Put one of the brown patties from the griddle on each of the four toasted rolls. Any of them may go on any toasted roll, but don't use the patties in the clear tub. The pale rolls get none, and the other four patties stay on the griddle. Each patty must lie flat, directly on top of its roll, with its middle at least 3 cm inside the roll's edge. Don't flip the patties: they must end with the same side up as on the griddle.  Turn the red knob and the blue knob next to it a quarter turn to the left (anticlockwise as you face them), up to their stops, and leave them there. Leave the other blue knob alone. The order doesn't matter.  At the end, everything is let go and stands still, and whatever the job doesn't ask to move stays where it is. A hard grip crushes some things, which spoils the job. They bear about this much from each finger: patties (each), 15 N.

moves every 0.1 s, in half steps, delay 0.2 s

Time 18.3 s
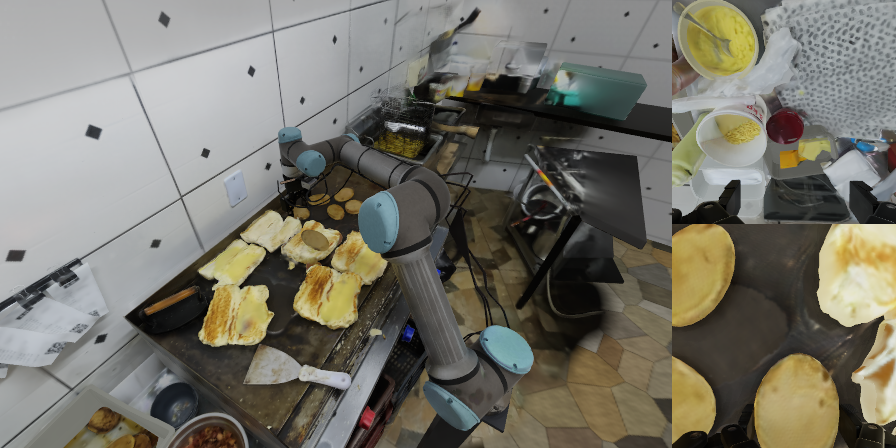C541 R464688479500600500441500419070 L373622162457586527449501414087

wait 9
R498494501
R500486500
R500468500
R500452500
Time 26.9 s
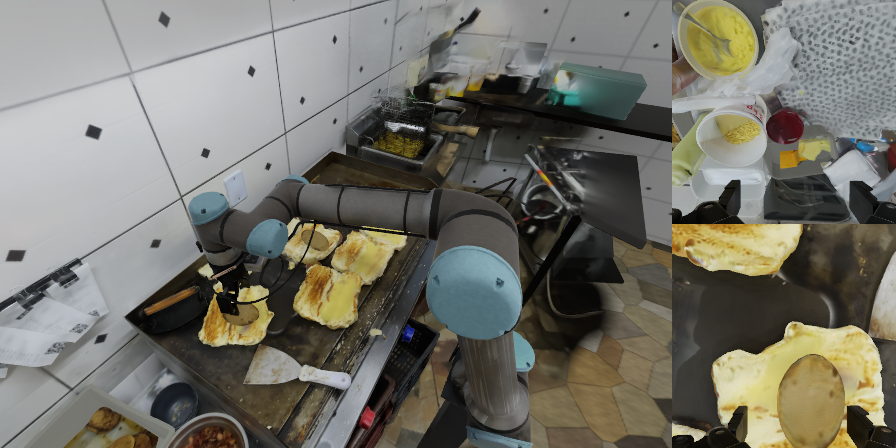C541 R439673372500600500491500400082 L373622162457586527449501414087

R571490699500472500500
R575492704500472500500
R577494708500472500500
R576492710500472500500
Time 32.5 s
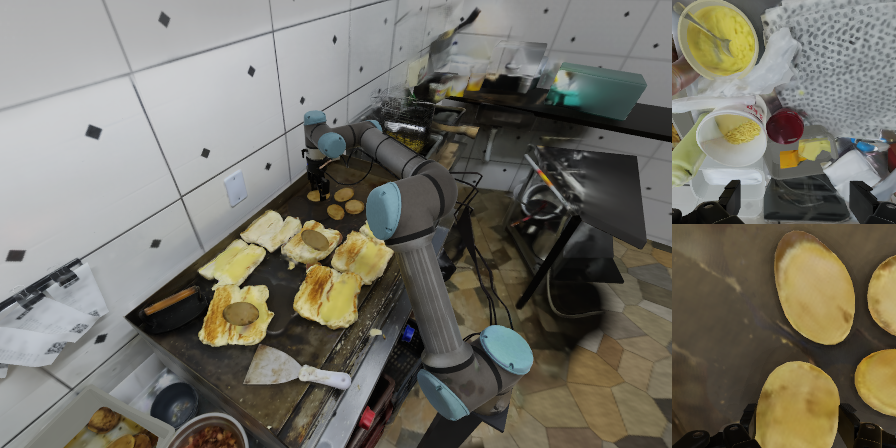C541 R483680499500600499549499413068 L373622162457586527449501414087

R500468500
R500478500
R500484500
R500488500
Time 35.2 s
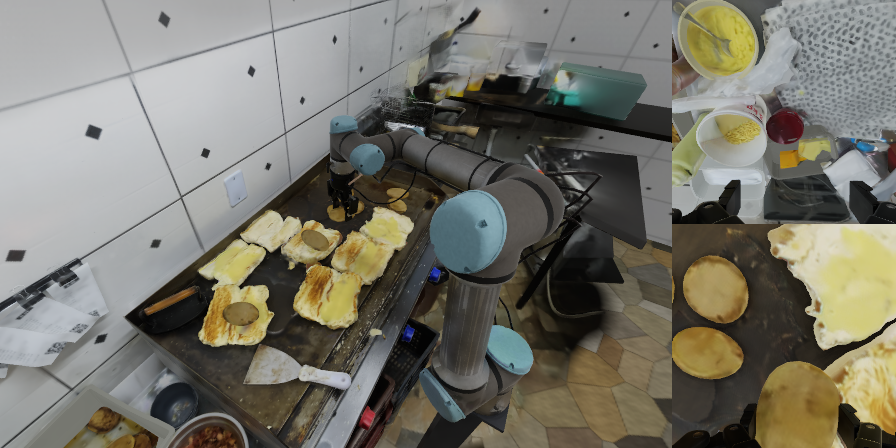C541 R507667449500600500555500417068 L373622162457586527449501414087

R565530358500494500500
R549548395
R536562422
R524562449
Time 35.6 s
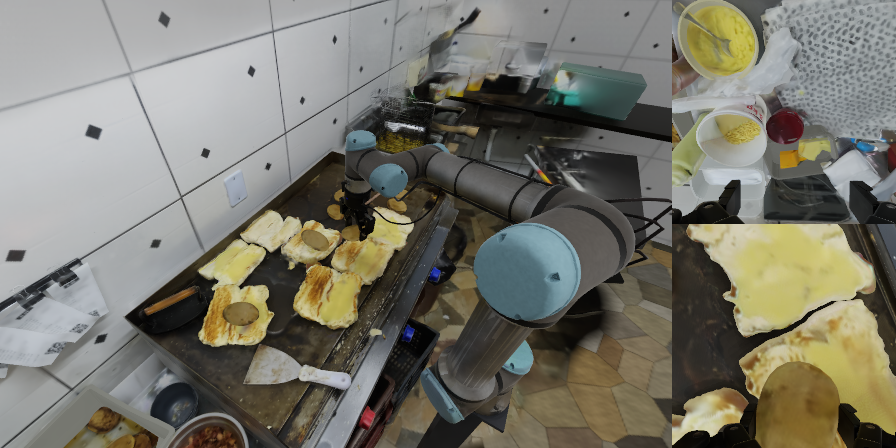C541 R517669426500600500558500419068 L373622162457586527449501414087

R514558467
R509542480
R504528488
R503518493
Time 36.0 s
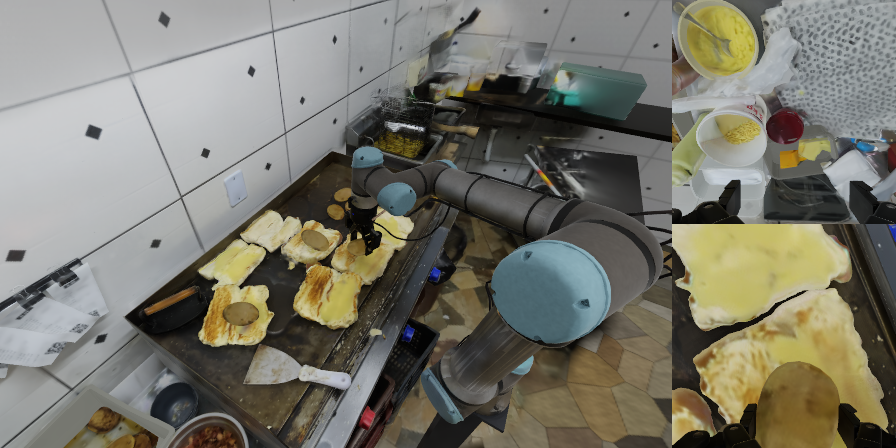C541 R520675420500600500558500419068 L373622162457586527449501414087

R501510497
R499506498
hold
hold
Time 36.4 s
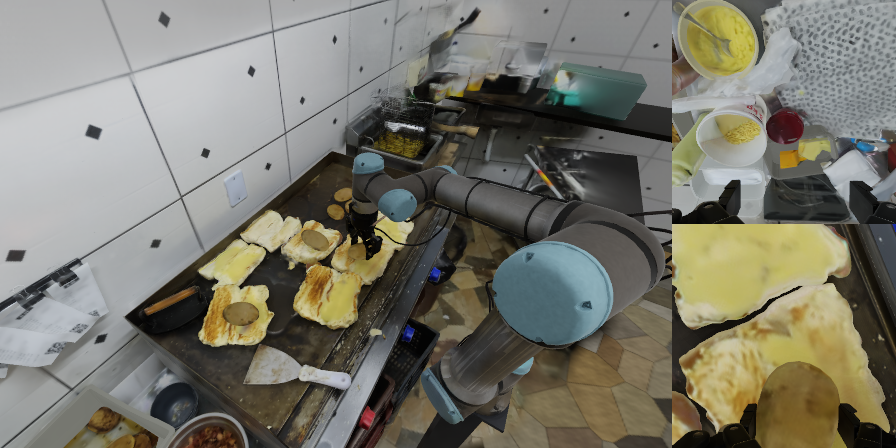C541 R520678419500600500558500419068 L373622162457586527449501414087

hold
hold
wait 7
R502500499500500500515
R502500499500500500515
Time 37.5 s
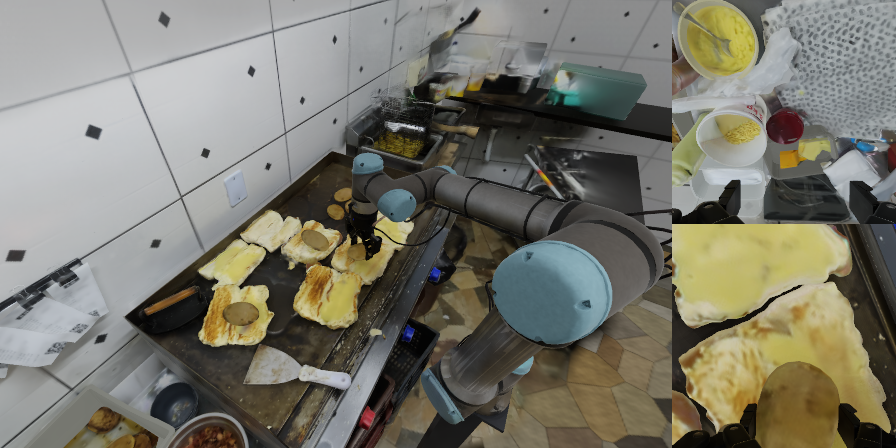C541 R520678419500600500559500419068 L373622162457586527449501414087

R502500499500500500515
R502500499500500500515
R502488499
R502476499
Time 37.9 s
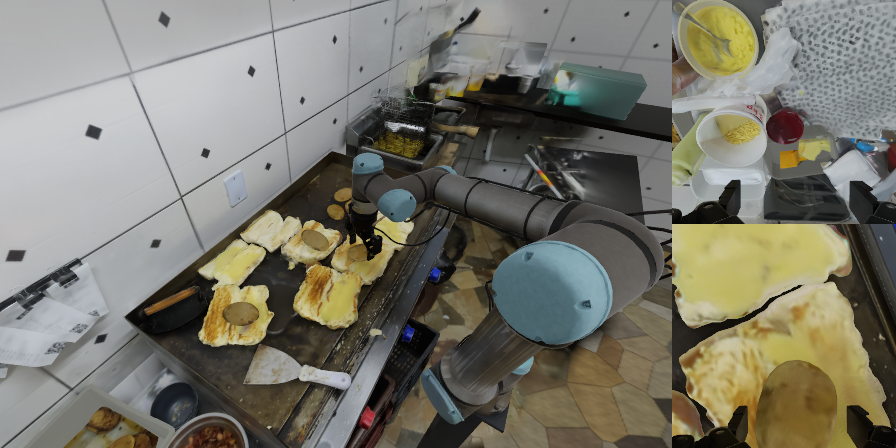C541 R520678419500600500559500419082 L373622162457586527449501414087

R499454513
R497434528
R492440569500496500500
R487454606
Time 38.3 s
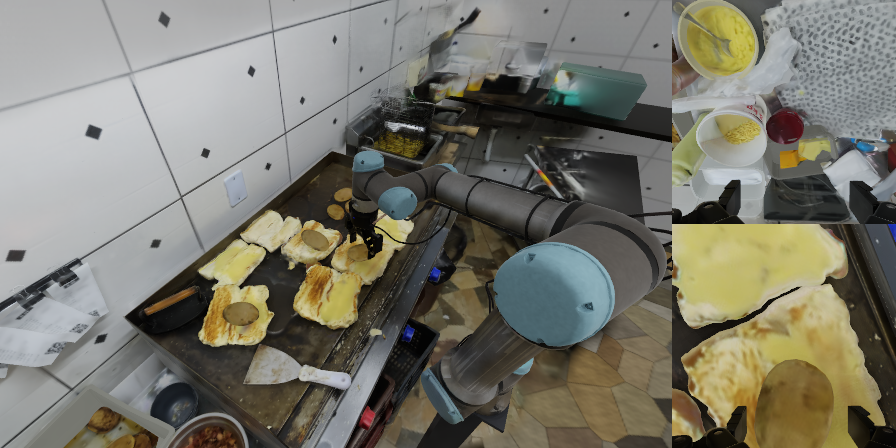C541 R520675420500600499558500419083 L373622162457586527449501414087

R483470651500492500500
R481482684500492500500
R479490707500490500500
R477494719500490500500
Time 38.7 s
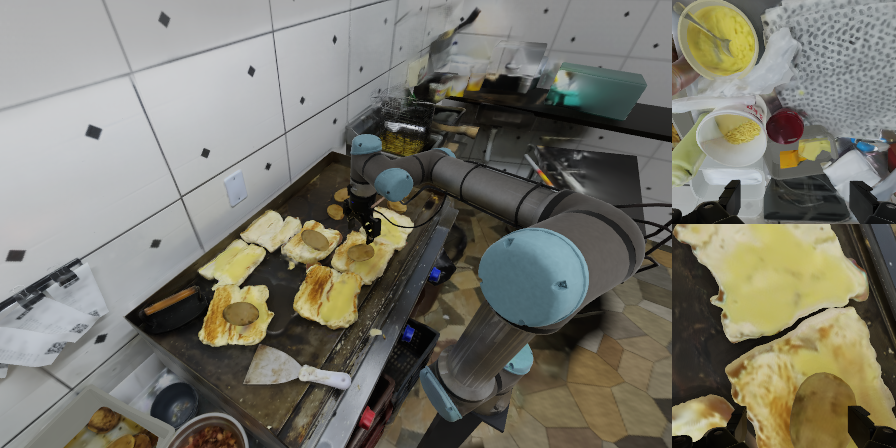C541 R519669430500600500560500420083 L373622162457586527449501414087

R477496727500490500500
R477498729500490500500
R477498729500490500500
R476500732500490500500
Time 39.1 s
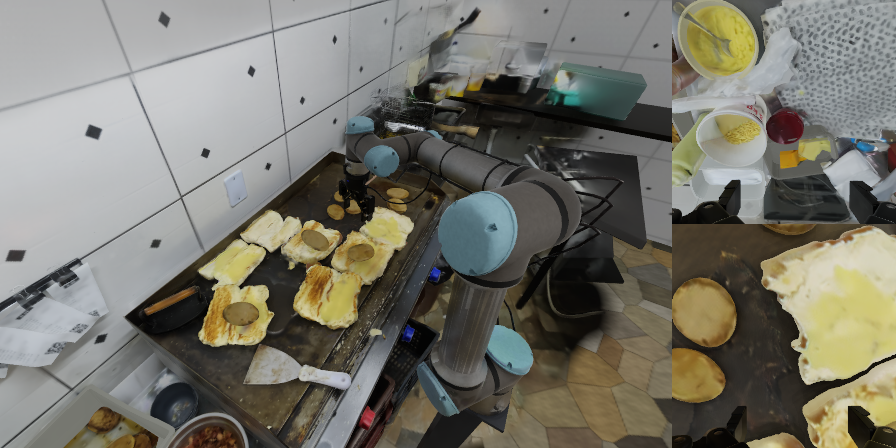C541 R516668459500600500564500423083 L373622162457586527449501414087

R476510725500492500500
R477522719500492500500
R480532691500492500500
R484540667500492500500
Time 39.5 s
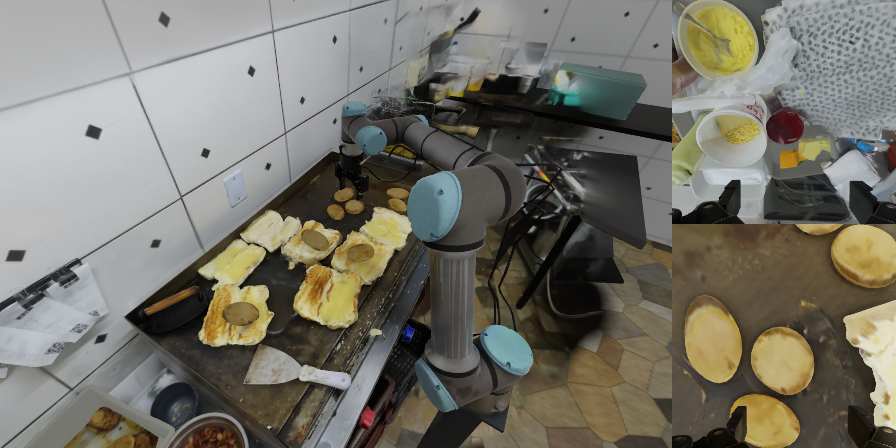C541 R513668487500600500566500425083 L373622162457586527449501414087

R489540626500494500500
R491536594
R493526559
R497516535
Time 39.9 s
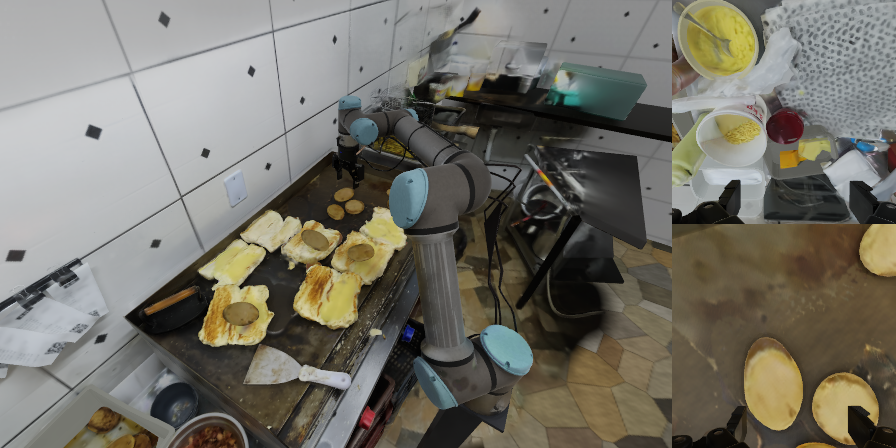C541 R511671504500600500568500427083 L373622162457586527449501414087

R498510518
R499506510
R499504506
R499504503
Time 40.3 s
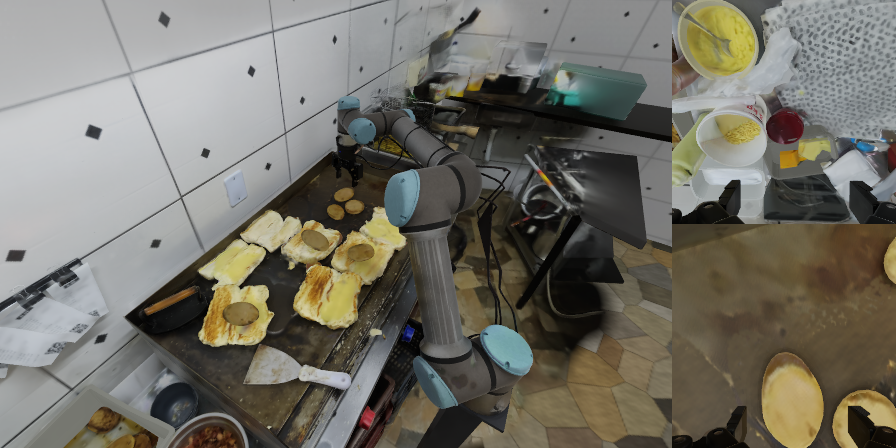C541 R511674510500600500569500428083 L373622162457586527449501414087

hold
hold
hold
hold
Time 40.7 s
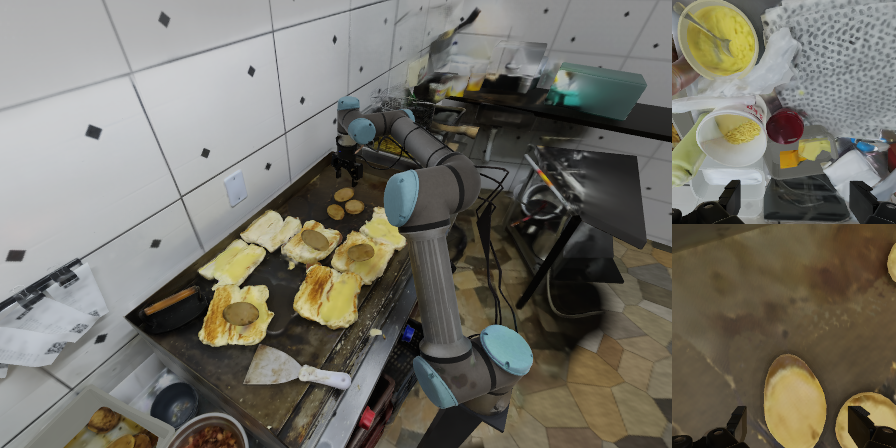C541 R511674510500600500569500428083 L373622162457586527449501414087

hold
R500514500500500500490
R502526499500500500490
R502550499500500500490
R502568499
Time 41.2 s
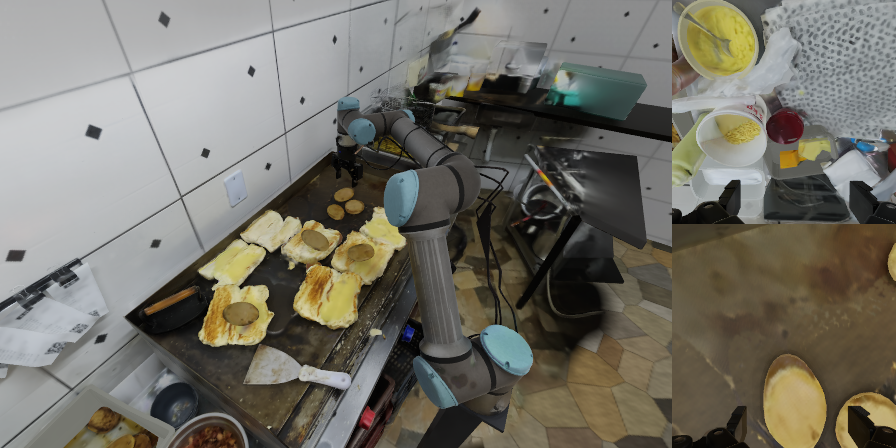C541 R511675510500600500569500428083 L373622162457586527449501414087

R500570500
R499568498
R494552494
R488538489
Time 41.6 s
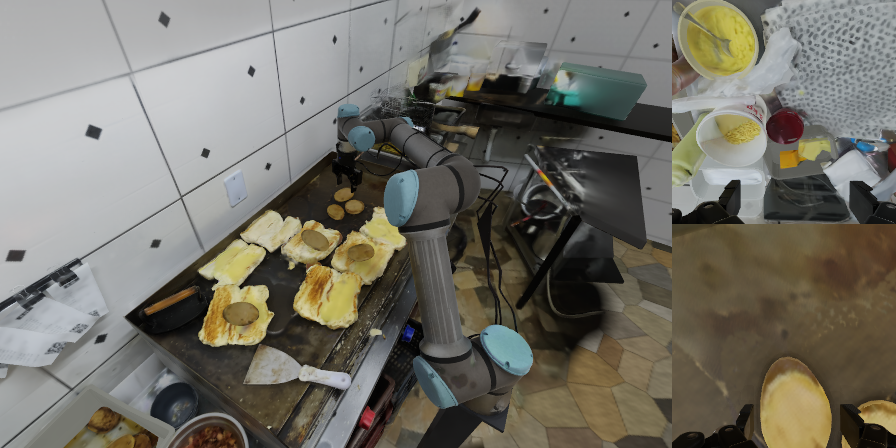C541 R511682510500600500569500428073 L373622162457586527449501414087

R489522490
R489514490
R492506495
R495502496
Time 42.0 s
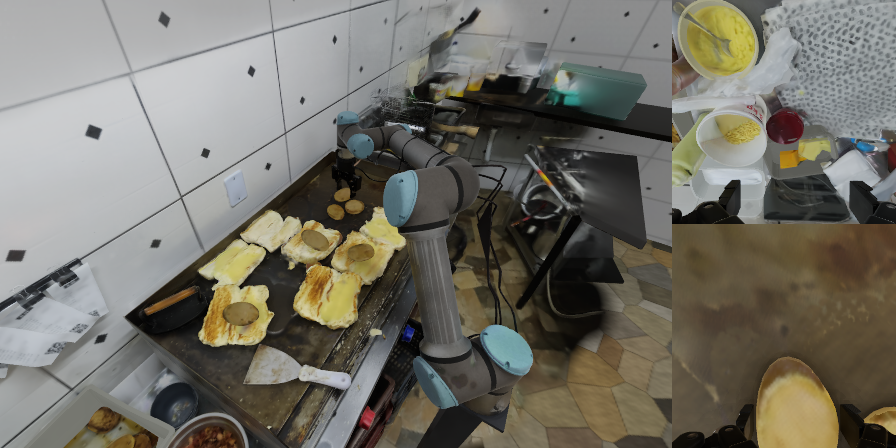C541 R510686509500600500569500428073 L373622162457586527449501414087

R496500498500500500495
R497500499500500500495
R497500499500500500495
hold
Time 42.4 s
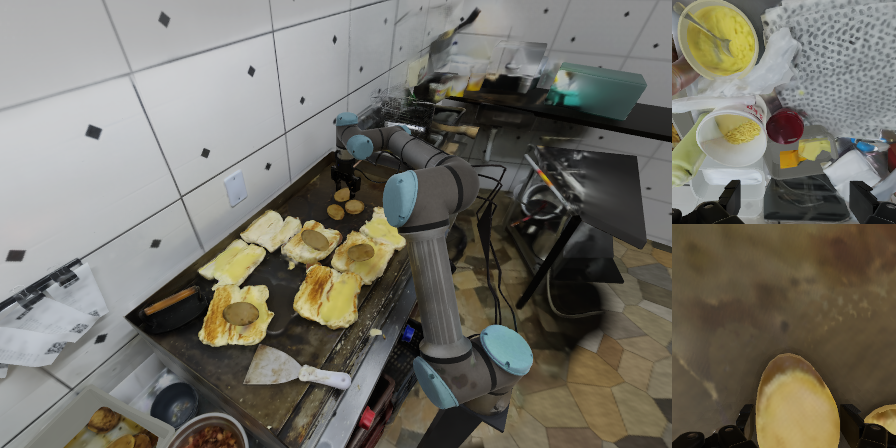C541 R510687509500600499569500428073 L373622162457586527449501414087

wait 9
R500492500
R500484500
R500466500
R500448500
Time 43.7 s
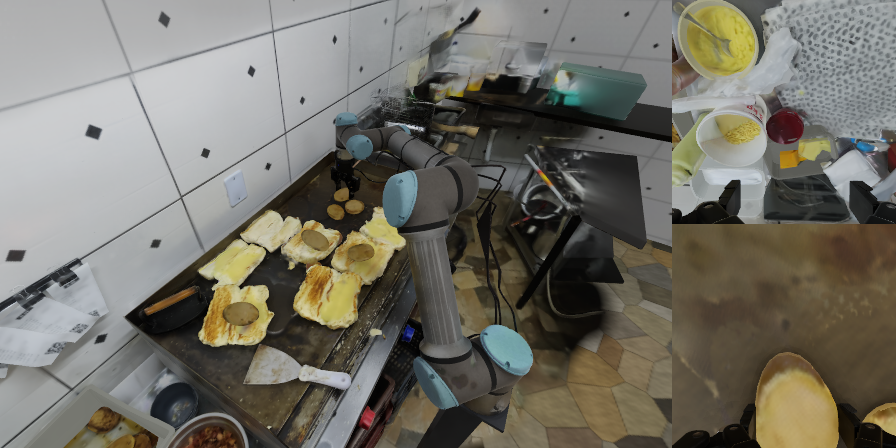C541 R509687509500600499569500428068 L373622162457586527449501414087

R500432500
R500420500
R502426499
R502438499
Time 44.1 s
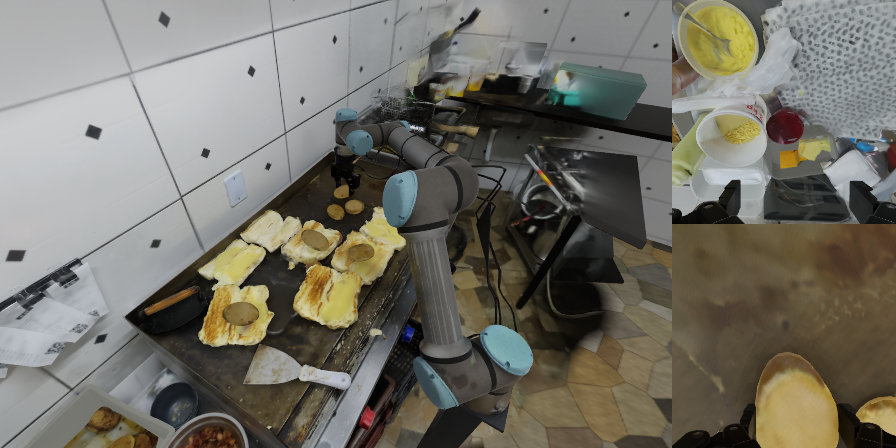C541 R509681509500600499569499428068 L373622162457586527449501414087

R502456499
R500472500
R500482500
R500488500
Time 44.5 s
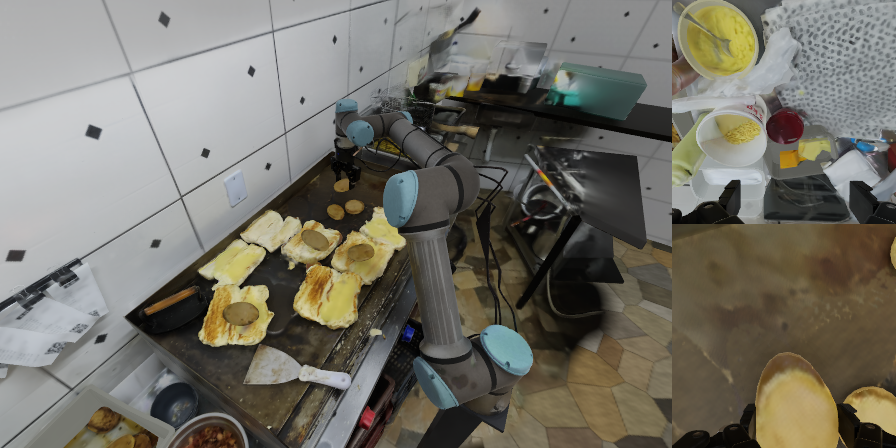C541 R509675509500600499569499428068 L373622162457586527449501414087

R500490500
R500492500
R500494500
R500494500
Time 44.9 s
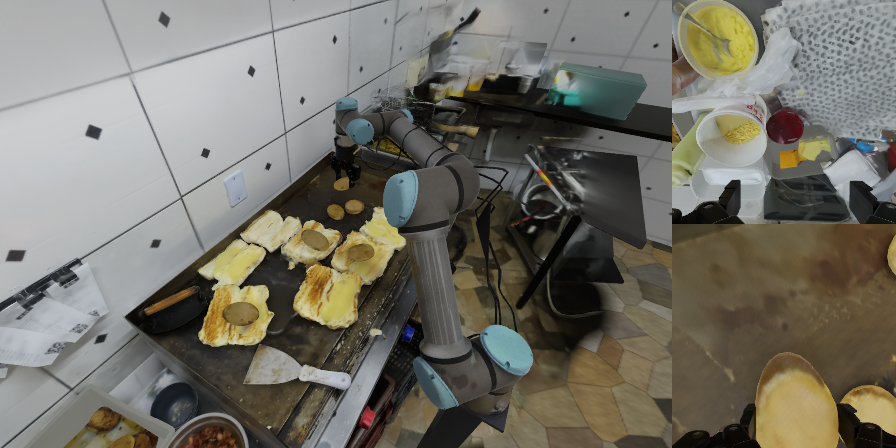C541 R509674509500600499569499428068 L373622162457586527449501414087

hold
hold
hold
hold
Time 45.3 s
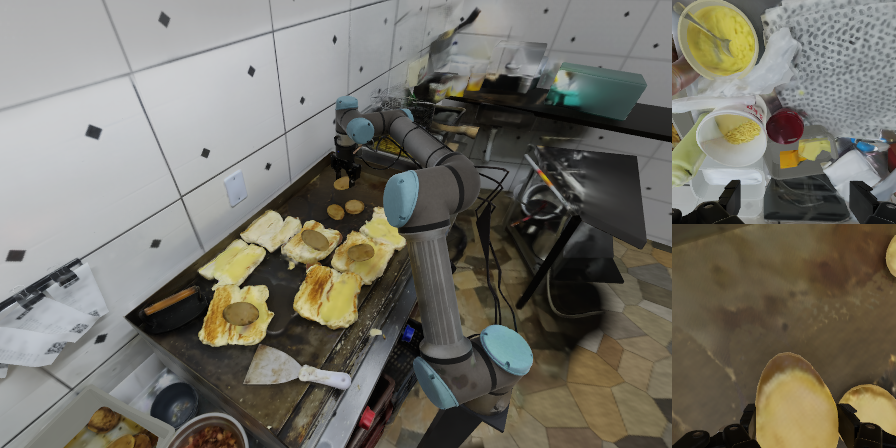C541 R509673509500600499569500428068 L373622162457586527449501414087

hold
R500498488500502500500
R498492478500504500500
R495480444500512500500
R490470411500516500500
R485470367500526500500
R481472331500532500500
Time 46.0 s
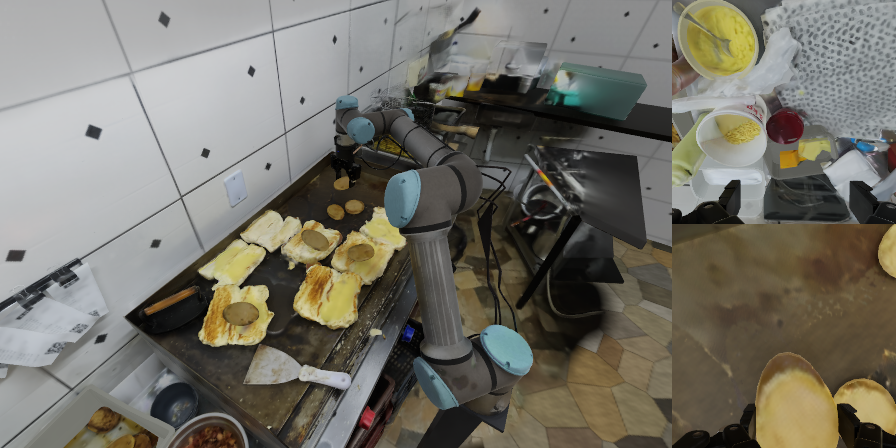C541 R509672506500600500568500426068 L373622162457586527449501414087

R479482304500536500500
R478490288500538500500
R477498279500540500500
R476502275500540500500
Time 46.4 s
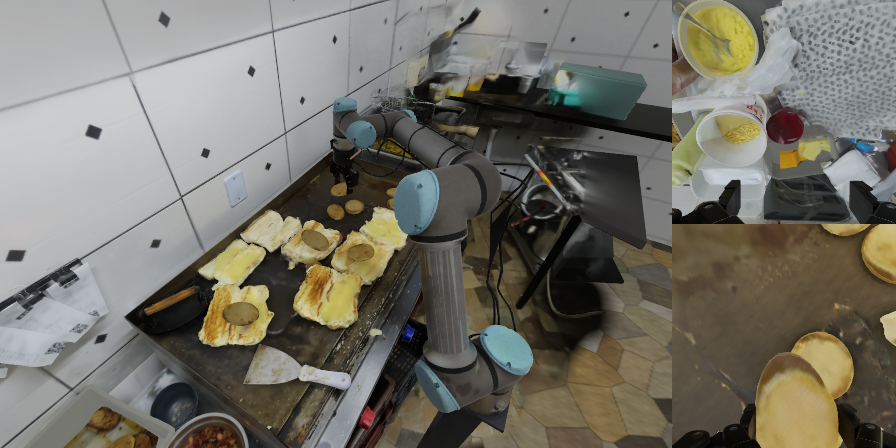C541 R506668485500600500556500417068 L373622162457586527449501414087

R477504272500540500500
R477506272500540500500
R479506271500540500500
R479506271500542500500
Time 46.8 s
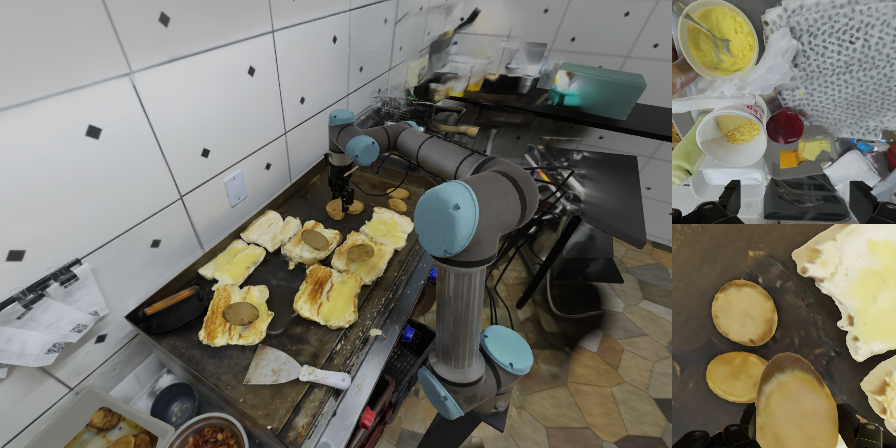C541 R503667458500600500542500409068 L373622162457586527449501414087

R479506271500542500500
R479506271500542500500
R479506271500540500500
R480506273500540500500
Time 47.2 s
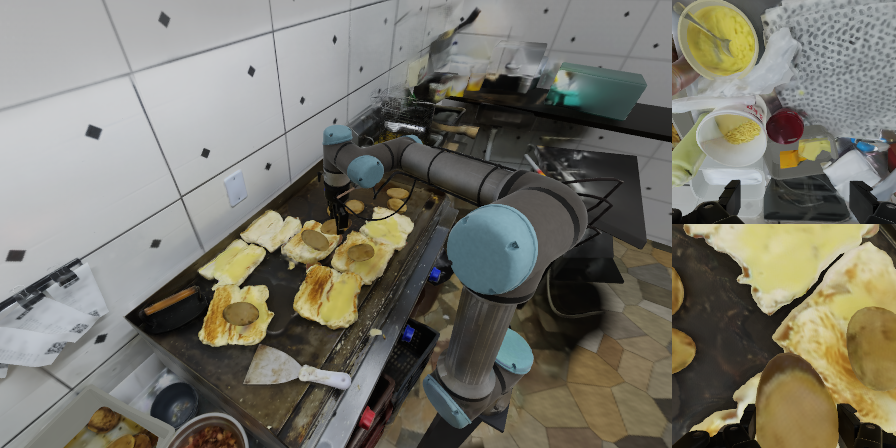C541 R501667433500600500527500404068 L373622162457586527449501414087

R481506282500538500500
R480506292500538500500
R483518323500532500500
R487530351499526498500
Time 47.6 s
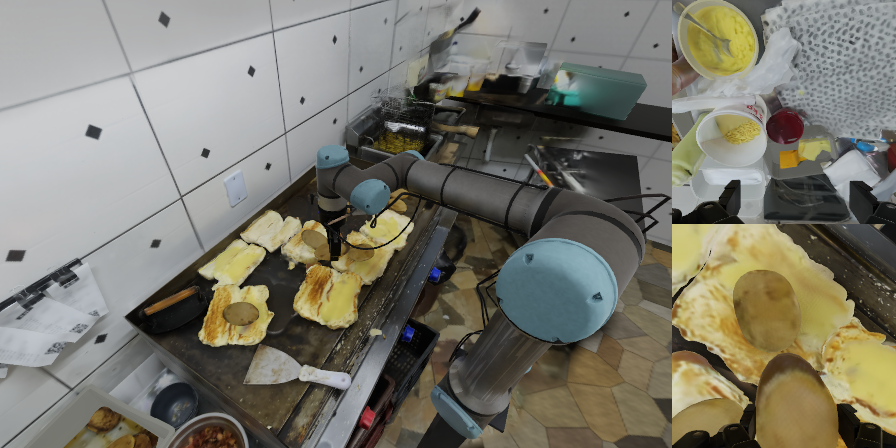C541 R498668406499600500511500401068 L373622162457586527449501414087

R491548389499518498500
R495562418499512498500
R496562446500508500500
R498558463
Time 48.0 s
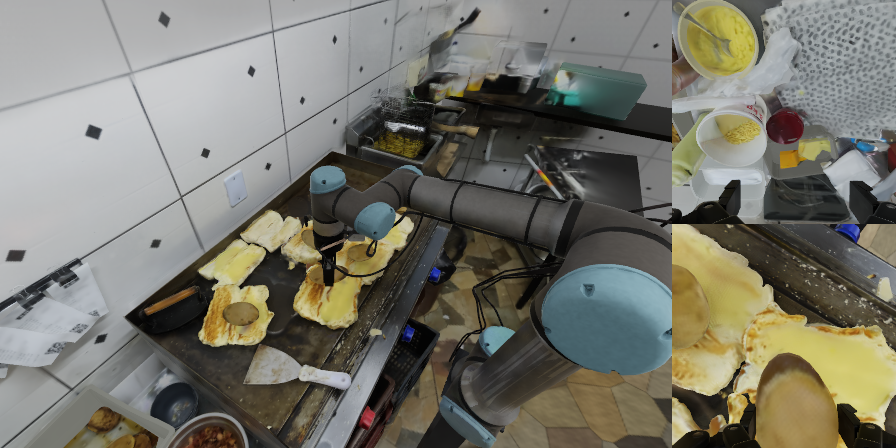C541 R496671387500600500499500400068 L373622162457586527449501414087

R499542479
R500528488
R500518493
R500512496
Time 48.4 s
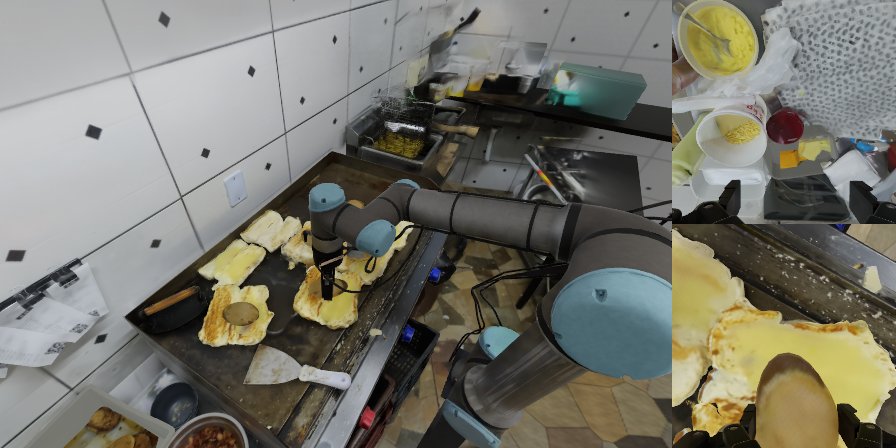C541 R496677382499600500497500400068 L373622162457586527449501414087

R501508497
R500506500
hold
hold
